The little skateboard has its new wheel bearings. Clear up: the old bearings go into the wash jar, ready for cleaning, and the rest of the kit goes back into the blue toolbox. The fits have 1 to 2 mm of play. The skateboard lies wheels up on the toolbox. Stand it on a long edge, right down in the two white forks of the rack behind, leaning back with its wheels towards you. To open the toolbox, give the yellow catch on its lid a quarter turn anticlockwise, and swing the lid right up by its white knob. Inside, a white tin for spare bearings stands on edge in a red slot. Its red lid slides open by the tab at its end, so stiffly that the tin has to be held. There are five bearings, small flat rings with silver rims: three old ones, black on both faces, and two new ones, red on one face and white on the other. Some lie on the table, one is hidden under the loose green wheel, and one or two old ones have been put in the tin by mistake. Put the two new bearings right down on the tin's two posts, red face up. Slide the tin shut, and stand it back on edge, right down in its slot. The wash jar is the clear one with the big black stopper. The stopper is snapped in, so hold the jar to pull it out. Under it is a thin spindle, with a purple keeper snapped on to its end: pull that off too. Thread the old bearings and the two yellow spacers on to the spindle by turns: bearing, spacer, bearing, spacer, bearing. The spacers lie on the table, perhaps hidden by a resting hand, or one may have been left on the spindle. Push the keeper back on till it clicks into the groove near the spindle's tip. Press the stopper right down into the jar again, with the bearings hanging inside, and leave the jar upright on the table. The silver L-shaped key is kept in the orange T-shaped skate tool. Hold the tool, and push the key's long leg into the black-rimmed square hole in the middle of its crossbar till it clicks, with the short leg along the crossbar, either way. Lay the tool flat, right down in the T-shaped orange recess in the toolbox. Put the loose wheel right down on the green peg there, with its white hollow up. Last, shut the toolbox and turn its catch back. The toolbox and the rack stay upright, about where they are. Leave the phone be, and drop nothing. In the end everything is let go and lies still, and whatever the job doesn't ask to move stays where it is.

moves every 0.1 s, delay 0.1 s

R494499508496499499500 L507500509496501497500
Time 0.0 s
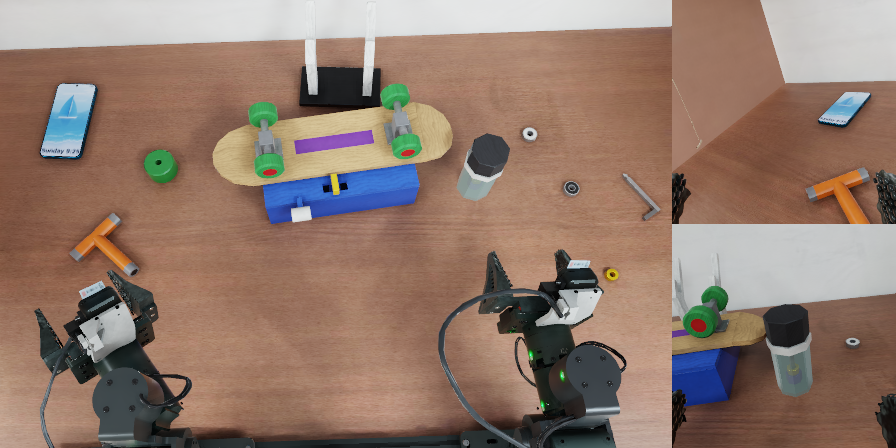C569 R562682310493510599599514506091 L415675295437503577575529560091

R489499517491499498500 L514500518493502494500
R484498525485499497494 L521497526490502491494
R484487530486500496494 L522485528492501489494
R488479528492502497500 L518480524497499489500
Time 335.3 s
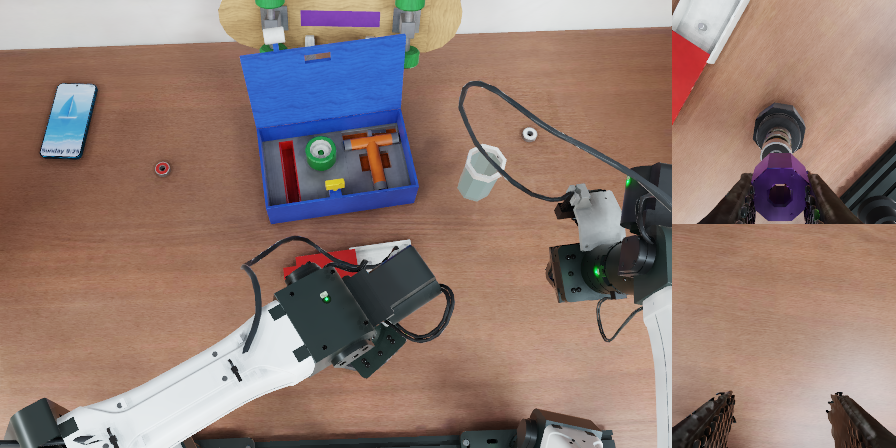C569 R575682303497596527599499513045 L508682285516597516564502423023

L499497494501509496490
L502500497501505496490
L501503497500503497490
L501503497499502497490
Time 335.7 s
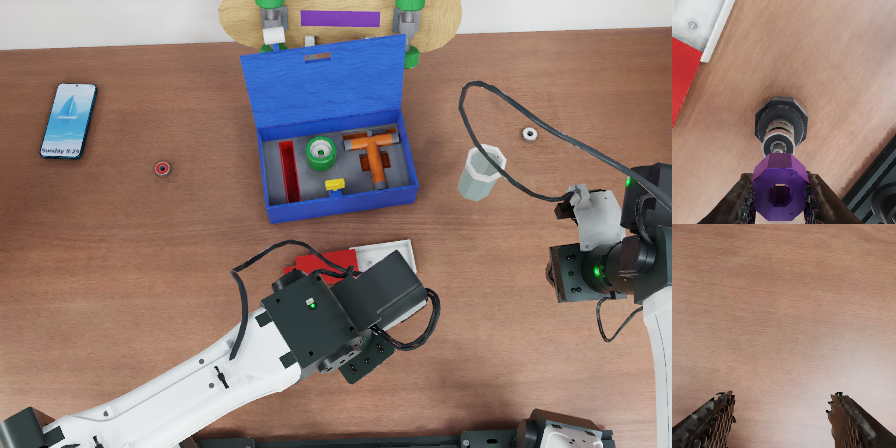C569 R575682303497596527599499513045 L507684283518597515557502418023

L502502498500502497490
L502501498500501497490
L502499498500501497490
L502497498500501497490
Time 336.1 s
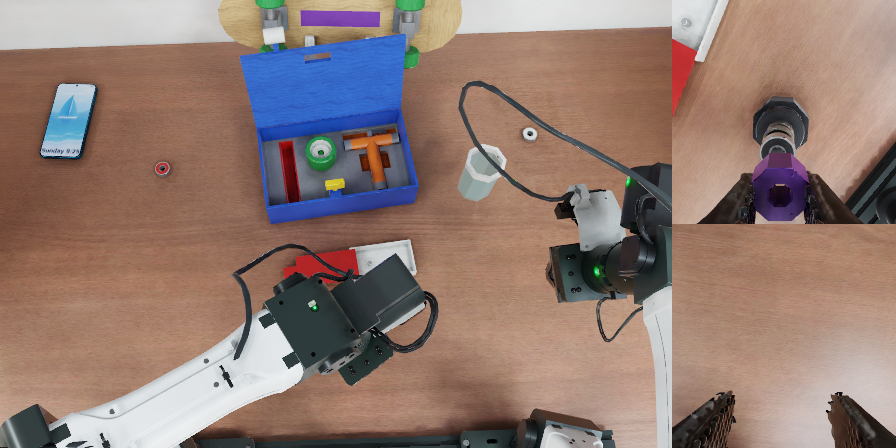C569 R575682303497596527599499513045 L506687283518597515557502418023

L502495498500501497490
L502494498500501497490
L502494498500501497490
L502495498500501497490
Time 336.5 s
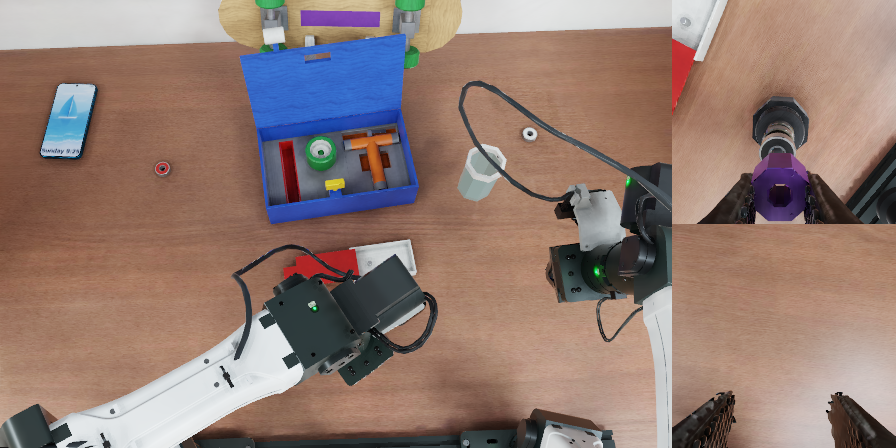C569 R575682303497596527599499513045 L507687283519597515556502417023

L502496499
L501498499
hold
hold
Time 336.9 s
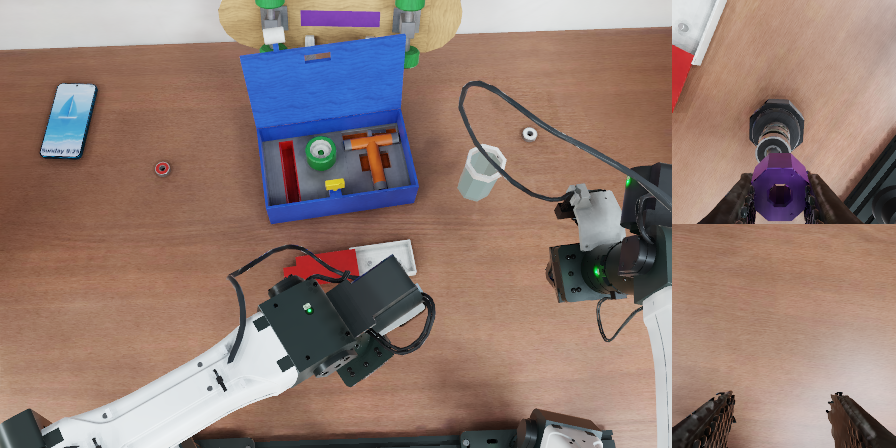C569 R575682303497596527599499513045 L507686283521597515556501417023

hold
hold
L498504500
L496507500
L494509500
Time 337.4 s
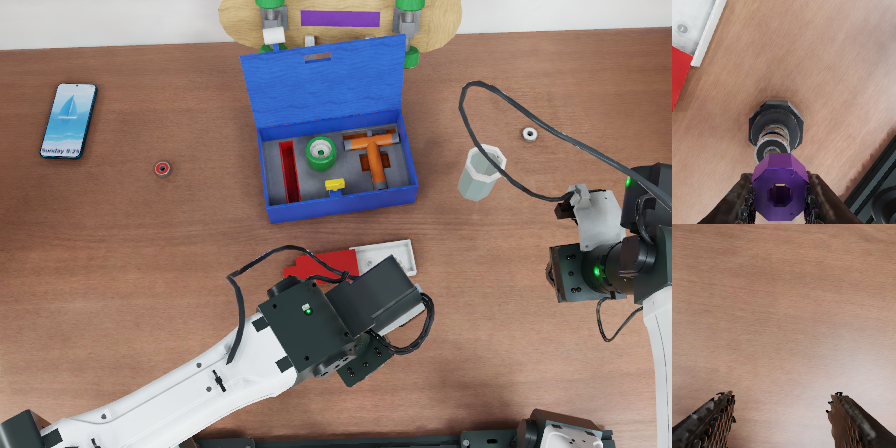C569 R575682303497596527599499513045 L507686283521597515556501417023

L496506500
L497506500
L497507500
L495508499
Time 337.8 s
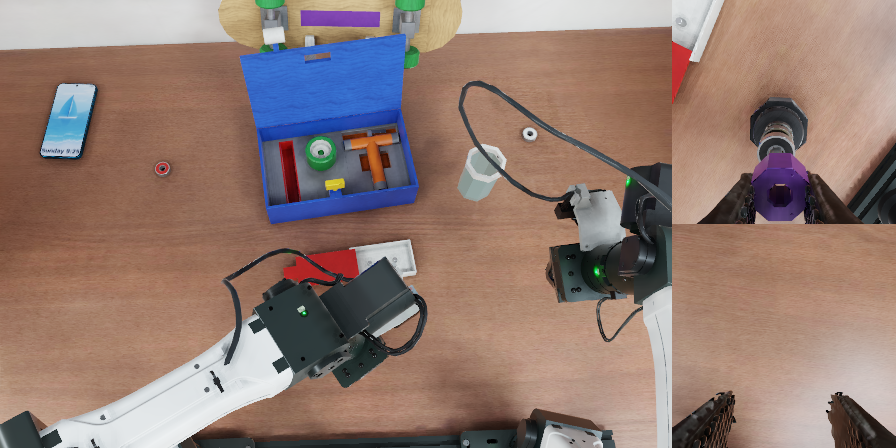C569 R575682303497596527599499513045 L505689283521597515556501417023

L496507499
L497504499
L499502500
hold
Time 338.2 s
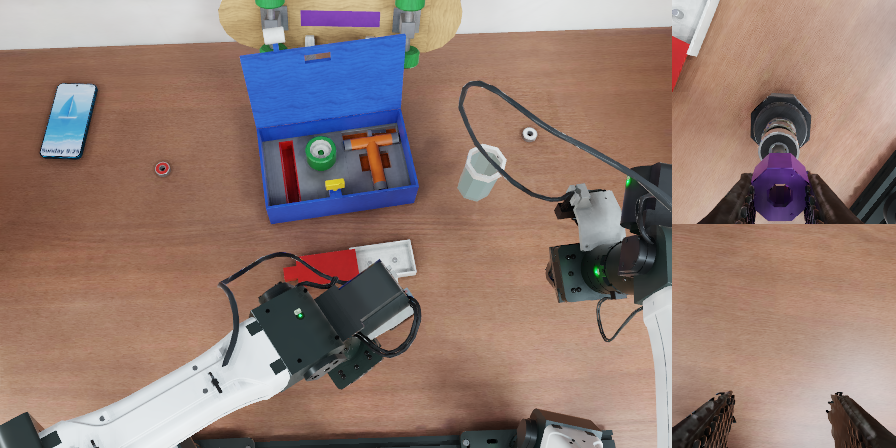C569 R575682303497596527599499513045 L504690282521597515556501417023

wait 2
L500503501
L500506501500500499490
L499506500
L498507499
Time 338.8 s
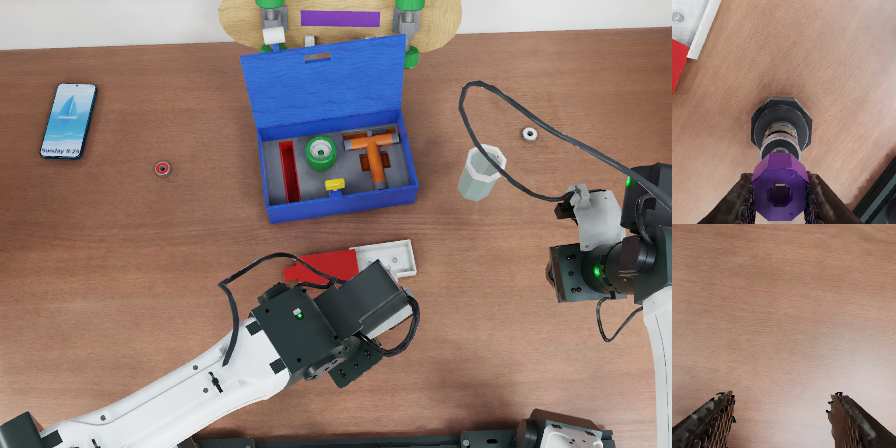C569 R575682303497596527599499513045 L504692283522596515556501417023

L499507499
L500506499
L500506499
L500507499
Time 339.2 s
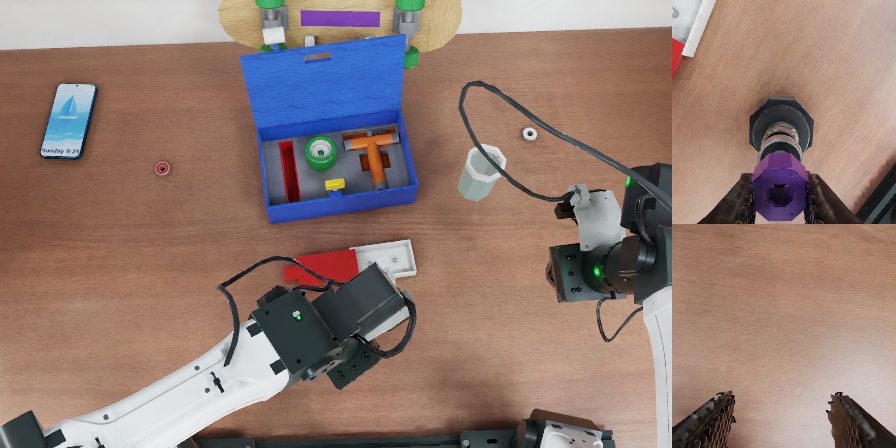C569 R575682303497596527599499513045 L504693283522596515556500417023

L499507499
L499508498
L499509498
L499508498
